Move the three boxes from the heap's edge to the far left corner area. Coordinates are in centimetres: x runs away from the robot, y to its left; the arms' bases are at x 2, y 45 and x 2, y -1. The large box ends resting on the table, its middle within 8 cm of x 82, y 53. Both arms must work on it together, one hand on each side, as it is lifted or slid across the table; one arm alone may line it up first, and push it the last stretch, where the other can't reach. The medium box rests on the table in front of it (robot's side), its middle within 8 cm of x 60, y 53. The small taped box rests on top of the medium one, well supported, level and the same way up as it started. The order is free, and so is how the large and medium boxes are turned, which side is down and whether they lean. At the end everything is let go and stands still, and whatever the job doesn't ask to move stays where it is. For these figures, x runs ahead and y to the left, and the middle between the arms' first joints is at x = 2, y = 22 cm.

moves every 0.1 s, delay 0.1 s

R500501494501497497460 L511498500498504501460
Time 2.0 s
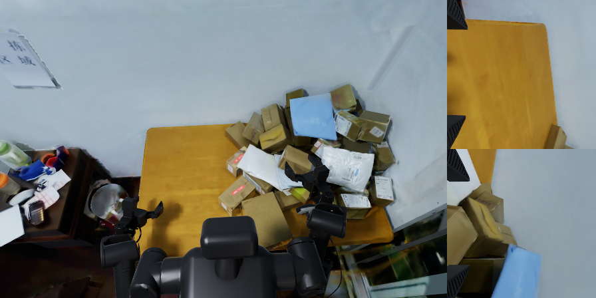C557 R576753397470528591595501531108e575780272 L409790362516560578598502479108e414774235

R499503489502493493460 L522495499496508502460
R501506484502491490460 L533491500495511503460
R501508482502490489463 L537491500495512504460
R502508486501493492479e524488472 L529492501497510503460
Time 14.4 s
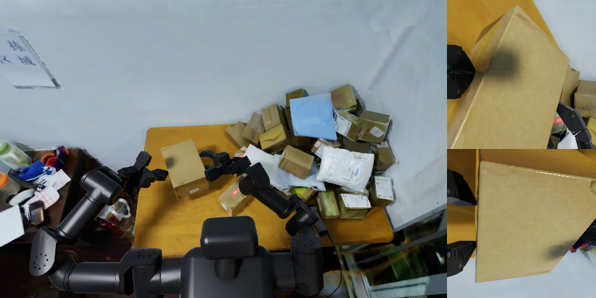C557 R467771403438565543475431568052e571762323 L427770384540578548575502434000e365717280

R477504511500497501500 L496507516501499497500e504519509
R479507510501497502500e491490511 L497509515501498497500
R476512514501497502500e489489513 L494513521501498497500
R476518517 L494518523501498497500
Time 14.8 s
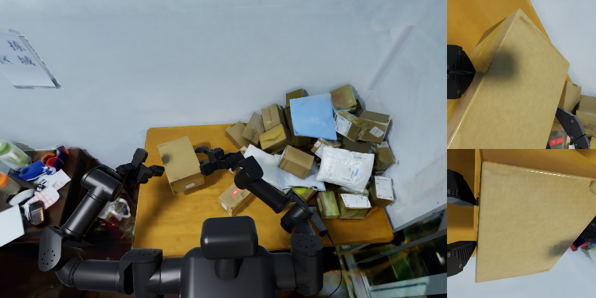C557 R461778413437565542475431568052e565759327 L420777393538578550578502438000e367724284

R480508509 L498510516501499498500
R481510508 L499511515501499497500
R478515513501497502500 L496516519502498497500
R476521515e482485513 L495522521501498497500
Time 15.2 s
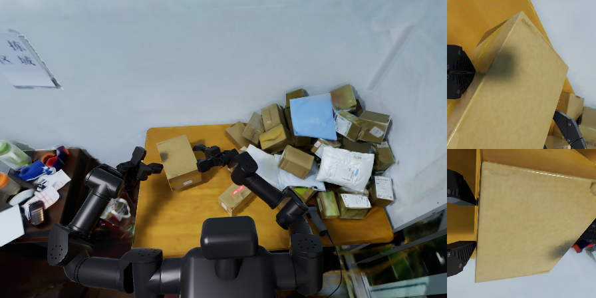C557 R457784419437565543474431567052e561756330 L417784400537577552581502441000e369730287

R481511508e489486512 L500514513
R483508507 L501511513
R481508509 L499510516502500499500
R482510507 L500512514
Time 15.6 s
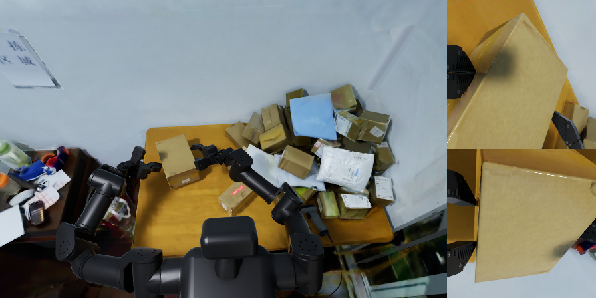C557 R453792426437565542474431567052e556752334 L413792406536577553582501443000e372735291

R483506505 L501508512
R484502503e489487508 L502504510
R485501502e491487508 L503502509
R487499501 L505501508
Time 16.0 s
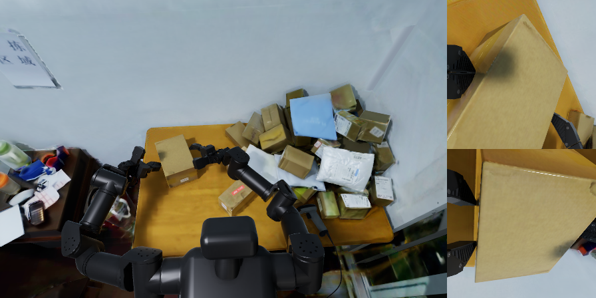C557 R450797429436565542475431568052e550748336 L410797410535577554582501443000e374737294

R487499499 L505501506
R487499498 L505500506
R487499499 L506499506
R488500499 L507499506
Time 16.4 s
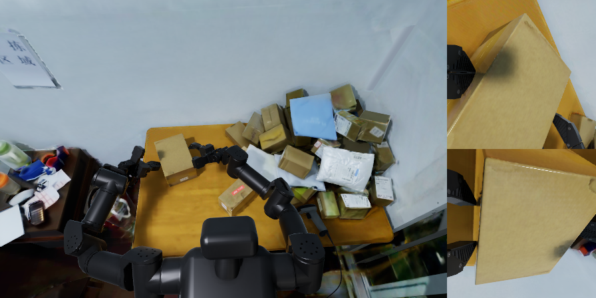C557 R449799432436565542474431567052e548746338 L409799412535577554583501444000e375739295

R489501498e492490504 L507500506501501498500
R489500496e495491504 L507500504
R490499494 L509499502
R491499494 L509498501
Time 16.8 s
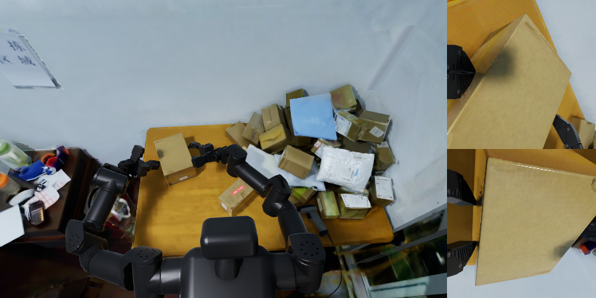C557 R448800433436564542475430567052e546743339 L408800413535576554583501444000e376739296

R491499494 L509498500
R491498493 L509498500
R491498493 L509498500
R491498493 L509498500
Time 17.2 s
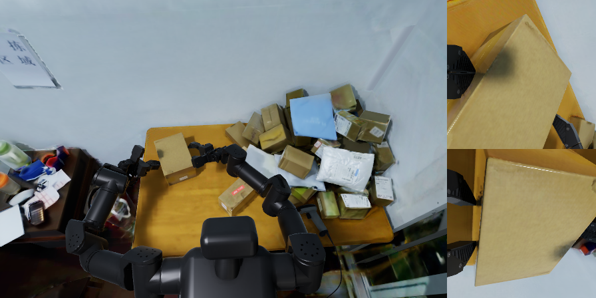C557 R448800433436564542474430567052e546743339 L408800413535576554583501444000e376739296

R491498493 L509498500
R491498493 L509498500
R491498493 L509498500
R492498494 L509498500
R492498494 L509498500
R492498494 L509498500
R492498494 L509498500
R506498500 L495498495501502498540
R519498505 L481498489501502498540
R517499507 L484499492500500499540
R518493502499503502500 L495503482500497500540
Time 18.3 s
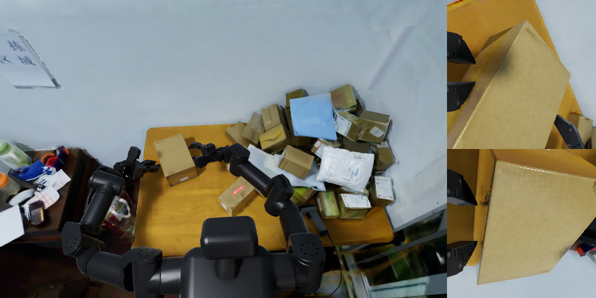C557 R451799433434564540473430566052e549743339 L405799411538575554582500442031e374737293

R517484493499505504500 L505505470501495500540
R519486493499505504500 L503506467501495501540
R520485489499505505500e537507494 L510507468501492500540
R523480488498506505500e540506492 L514507467501488500533
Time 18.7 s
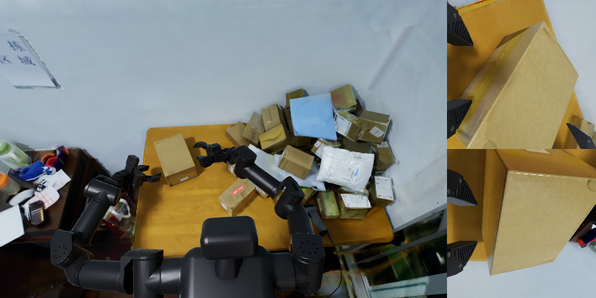C557 R457794430433561543481430569052e560747337 L405800401533574559587501450081e369732283

R522484490499505503500 L514508471500490500521
R520483489499505505500 L515508472501490500510
R524481488499506506500 L516508472502487500500
R522484492499505505500 L516510473499491500500
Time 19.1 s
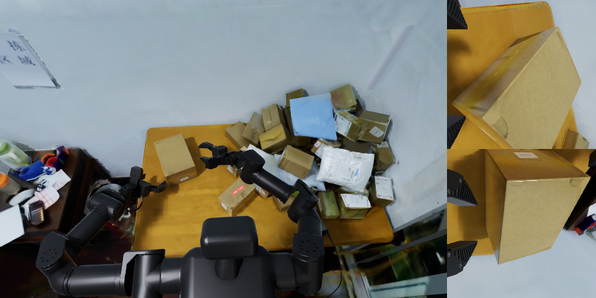C557 R466785424432556547492430571052e574750333 L410801390519571568596503471108e365721275

R522484492499505505500 L518510478499491500500
R526481491498507506500 L519507484502487500500
R523485493499506505500 L520508484501490499500
R523485493499506505500 L522509491501490498500
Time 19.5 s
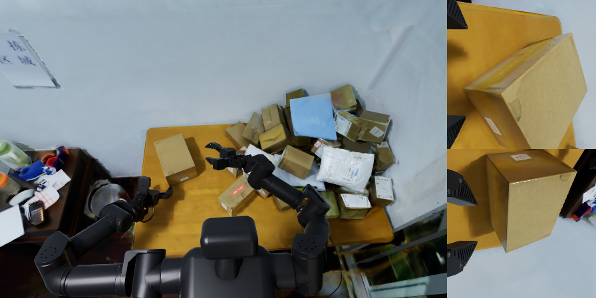C557 R474778419431552551502431573052e584752327 L416805383508570571599503486108e365721274

R528483491498507506500 L523507498502487499500
R524485494499506505500 L523507497501490498500
R524487494499506505500 L524506506501490499500e519557497
R528484492498507506500 L526507514502486500500e532572501
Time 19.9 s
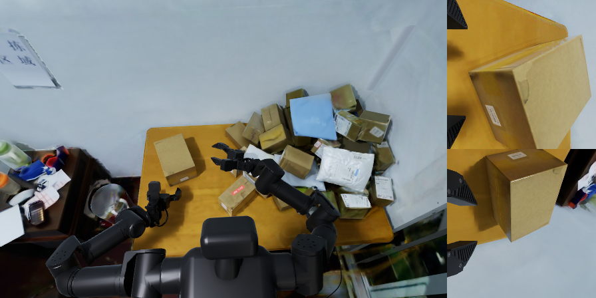C557 R482772416431548555512434574052e591753322 L423807383497569572600503501108e369734274

R526487495499506504500 L523505511502489498500
R524488496499506504500 L521504513502490498500
R524489496499506505500 L519505514502489500500
R524490497499505504500 L523506512501491499500
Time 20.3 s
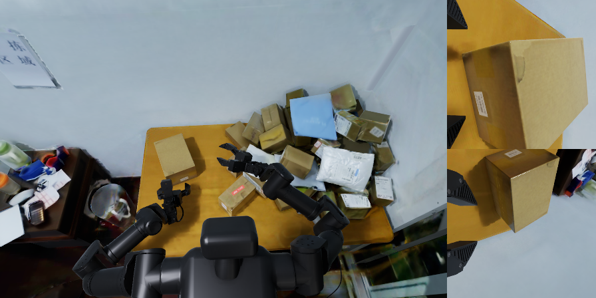C557 R490766412432544559523436574052e597754316 L432810388485567573598502519108e380756276

R518494498499504503500 L515504509501493499500
R515494500500504502500e504505489 L511504508501495500500
R514496500499503502500e503505490 L509504507501495500500
R511497499499503502500 L509503506501495500500
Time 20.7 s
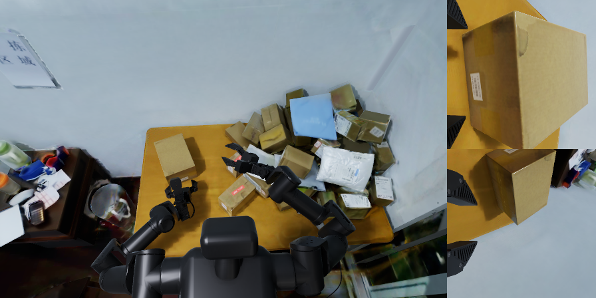C557 R496763410433541562529438573052e601755311 L438812391478566572596501529108e390766280

R510498500499503501500 L507502504500496500500
R509498501 L506501503
R509498502500502501500 L504501504501498500500e513509500
R509499501 L504502503501497500500e515511499
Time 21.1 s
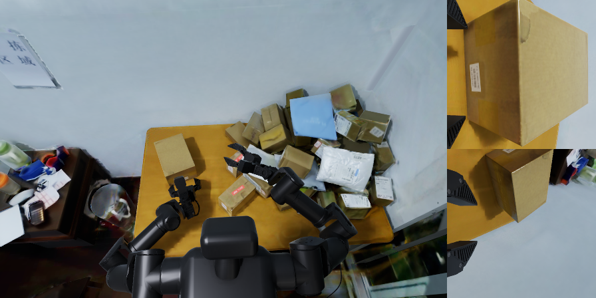C557 R499761410433540562532440573052e602755309 L441812393475565571594501533108e396770282

R509499501500502501500 L504504501500497499500
R508498502 L502502502500497500500
R505499502
R504500502
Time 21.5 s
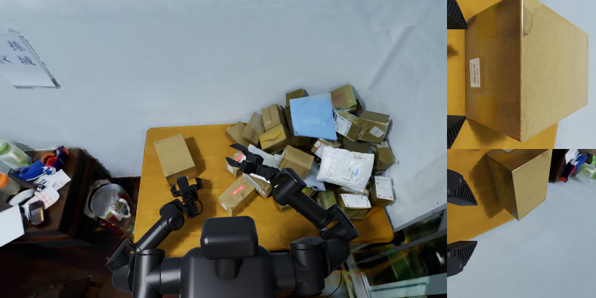C557 R501761409433539563534440573052e603755307 L443813394472565571593500536108e400773282

R503501502
R503501503
R503500503
R503500503
R503501503
R503501503
R503501503
R503501503
R503501503
R503500502
R502500501
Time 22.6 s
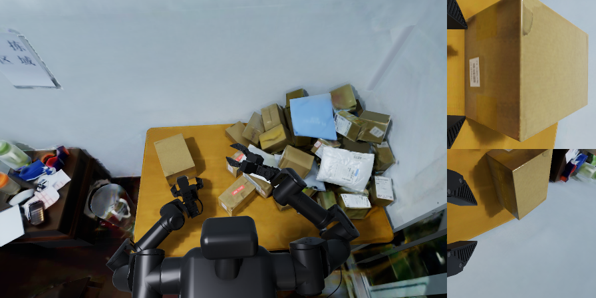C557 R501761409434539564534440573052e604755307 L443813394472565571593500537108e400773283

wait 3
R508496499499503502500 L497500508
R516492497499504504500 L494500517500501500500
R523489494499505505500 L489499526500503500500
R528489494498506506500 L484499530500503500500
R530488493498506507500 L479498532500503500500
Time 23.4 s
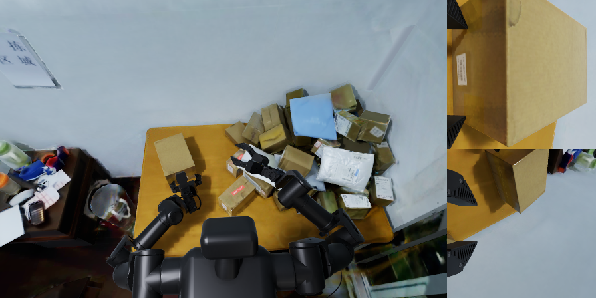C557 R508757408435536567542444571052e607755302 L440814401474565571594500534108e400772286

R531488493498507507500 L478498532500503500500
R519493495499504504500 L485497520e501498508
R519493495499504504500 L485498520501502501500e501498507
R525489494498506506500 L484501525500505500500
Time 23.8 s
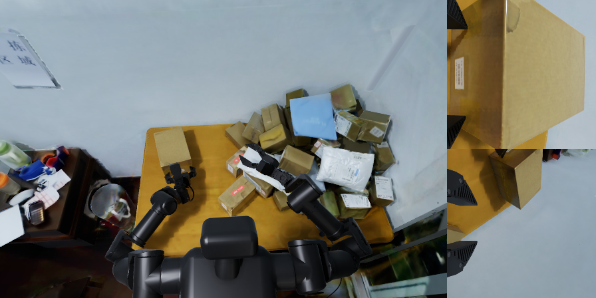C557 R519752406438532571552449569052e611755294 L434813412477565572595500530108e399769292

R532487494498507506500 L475498530500505500500
R532487493498507507500 L474496531500506500500
R532487493498507507500e496511474 L475498530500506500500
R532487493498507507500e493513476 L476498528500506501500
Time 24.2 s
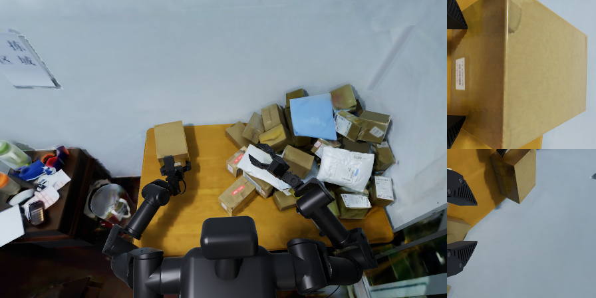C557 R530747403442529576562456565052e612756285 L427814424485565574598500521108e397765297

R530487493498507507500 L481499521500505501500
R529488493498507507500 L485499517500504501500
R523490494499505506500 L494492499
R519492496499504504500 L501483484
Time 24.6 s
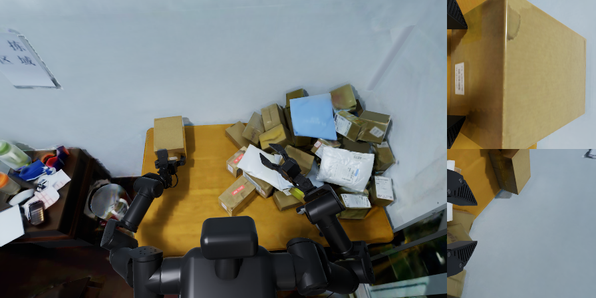C557 R542742400447525581572464559052e610760277 L420813431489565575599501514108e395761302

R510497498499502502500 L509476480e492503484
R503499499 L512473480e495504487
L511475485
L510476489
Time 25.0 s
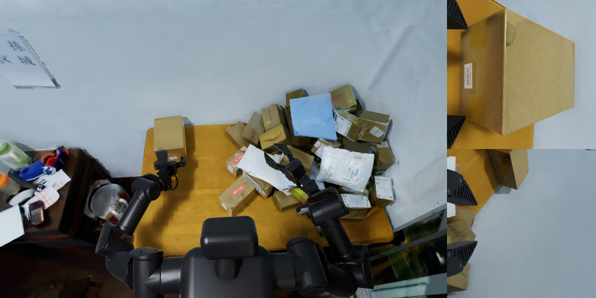C557 R546740399448524582575466557052e609761275 L423803424489565575599501514108e392761298

L510478490
L509479493
L506484494
L504489496
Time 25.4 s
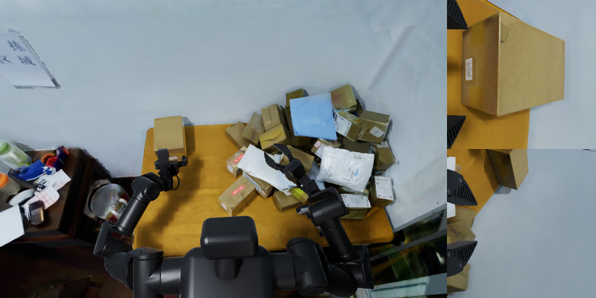C557 R546740399448524582575466557052e609761275 L427795420489566575599501514108e391760297

L503490497
L503491497
L503491498
L503492498
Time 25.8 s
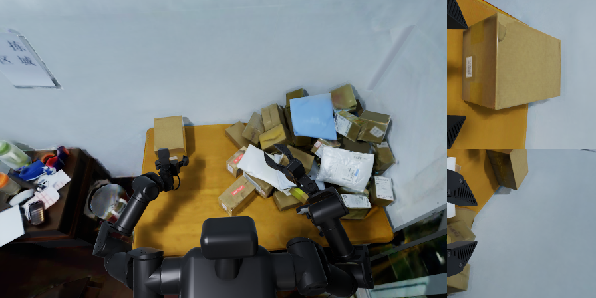C557 R546740399448524582575467557052e609761275 L428792419489566575599501514108e391760297

L503493498
L502493498
L502493498
L502494499
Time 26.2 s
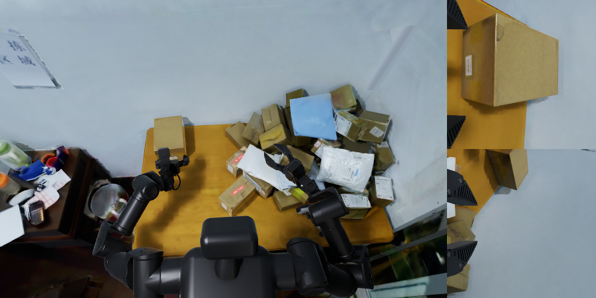C557 R546740399448524582575467557052e609761275 L429789418489566575599501514108e391760297

L501496500
L501498500
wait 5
L523502494499505499500e503502502
L580507478494520498500e513505512
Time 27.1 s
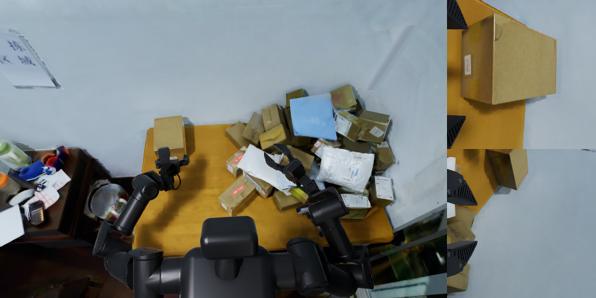C557 R546740399448524582575467557052e609761275 L431788418490566575599501513108e392760298

L642509450490537498500e525507524
L598503463495526499500e518504517
L600499445496531501500e520503519
L624497410494545504500e528501527
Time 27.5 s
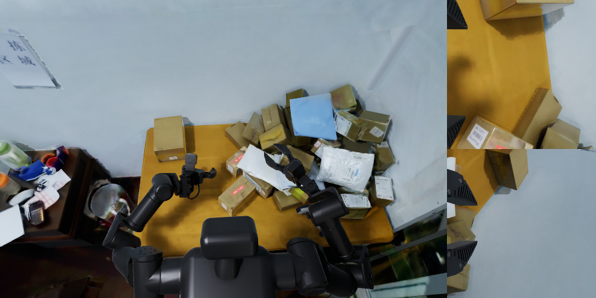C557 R546740399448524582575467557052e609761275 L476791398522574564595499469108e400762306

L590495433497532502500e522501520
L555495445500524503500e516498515
L543498448499522503500e513498512
L527498468500513501500e509499507
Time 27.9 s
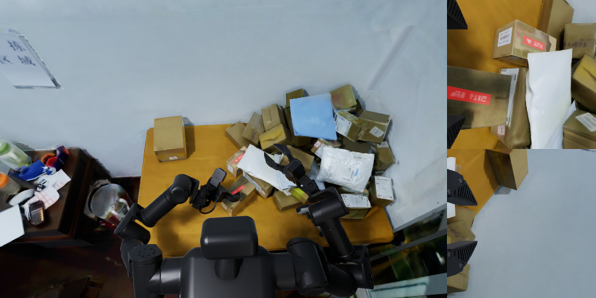C557 R546740399448524582575467557052e609761275 L506789372543577548575500433108e407762312

L503501495
hold
hold
hold
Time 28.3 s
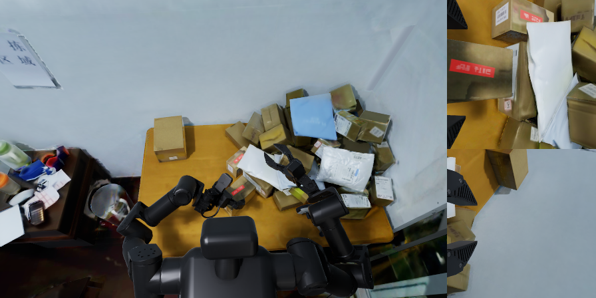C557 R546740399448524582575467557052e609761275 L510789368545577545570501429108e409762313

L503511503
L505521507499501500500
L507525505
L506521504
L506517502e499499501
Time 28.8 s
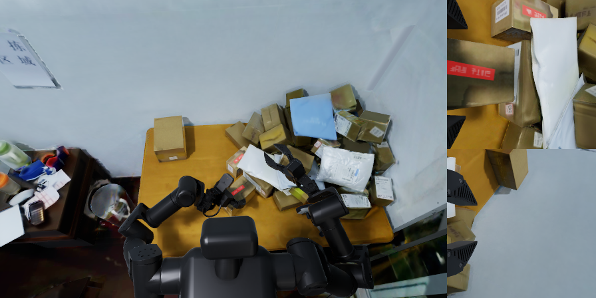C557 R546740399448524582575467557052e609761275 L512796371546577545570501428108e410763313

L504514502e498497501
L501511503
L502509502
L502508502
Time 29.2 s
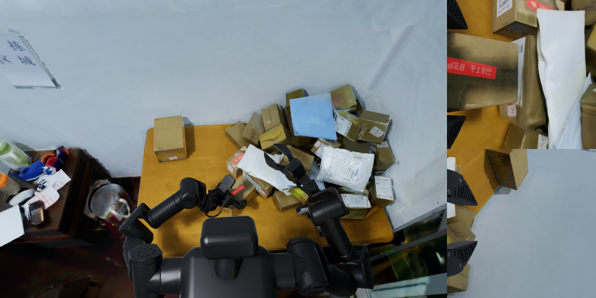C557 R546740399448524582575467557052e609761275 L513801372546577544569500428108e410763313

L503507501
L502507500
L502508500
L502507501
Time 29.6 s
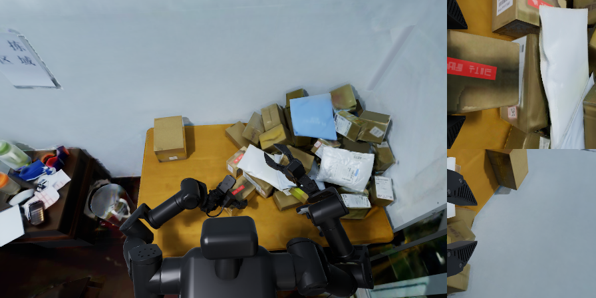C557 R546740399448524582575467557052e609761275 L514803372546577544569500428108e410763313

L501505500
L501502499
hold
hold
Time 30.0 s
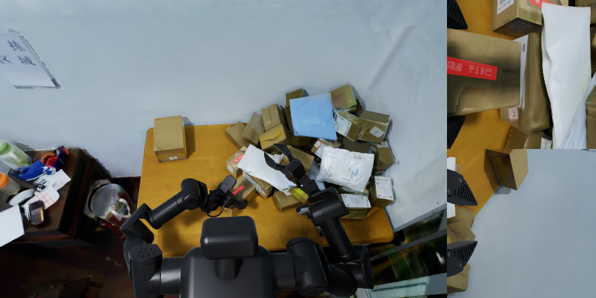C557 R546740399448524582575467557052e609761275 L515804373546577544569500428108e410764312

L500501499500500500460
L500501499500500500460
L500501500500500500460
L500502500500500500460
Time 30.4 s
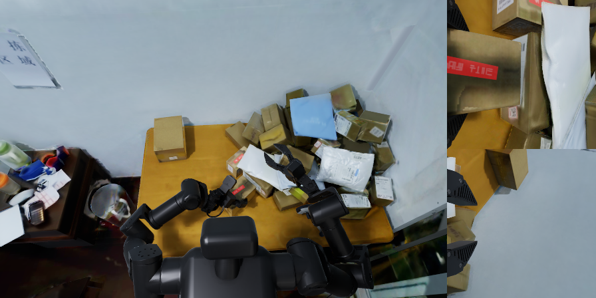C557 R546740399448524582575467557052e609761275 L515804372546577544569500428093e410764312

L500502500500500501460
L499502499500500501460
L495493497
L491483494
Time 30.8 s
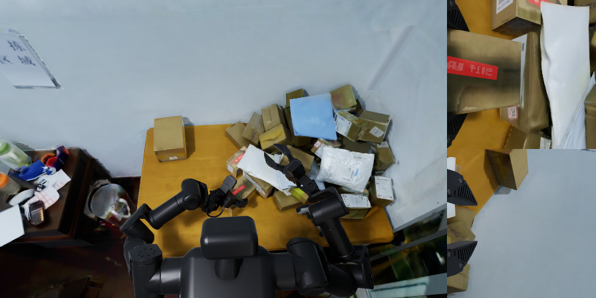C557 R546740399448524582575467557052e609761275 L515804372546577544569500428092e410764312

L487472495
L486465497
L487468499
L490473499
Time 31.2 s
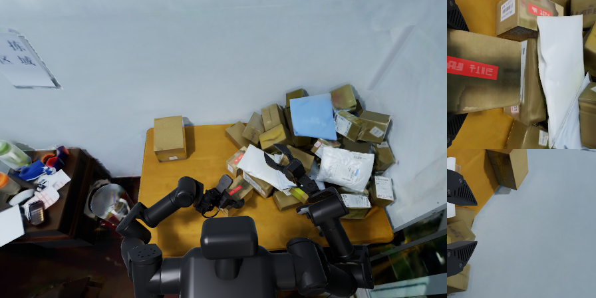C557 R546740399448524582575467557052e609761275 L510794368545578543569500428092e407761313

L494485500
L498493503e494493503
L499497502e496495502
L500497501
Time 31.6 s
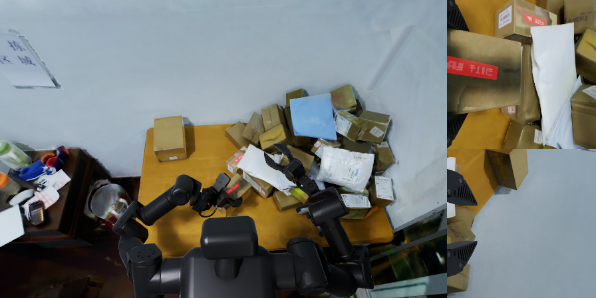C557 R546740399448524582575467557052e609761275 L507790368545578544569501428092e405759314

L501498500
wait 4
L486502514499494499490e493500495
L444511544496478498490e477498482
L385522574495459498490e459494465
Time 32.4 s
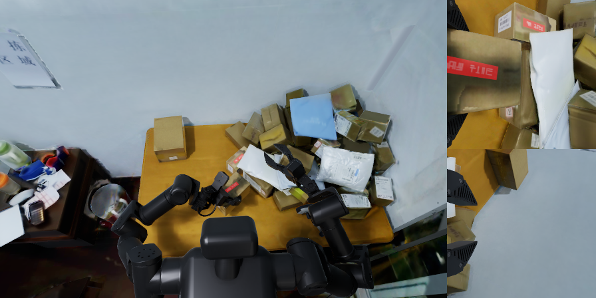C557 R546740399448524582575467557052e609761275 L503790373543577547574499433092e402758312

L334525582496447500490e449487454
L390516545498468501490e469491470
L386508531501470502490e473487472
L366501527502466502490e470481468
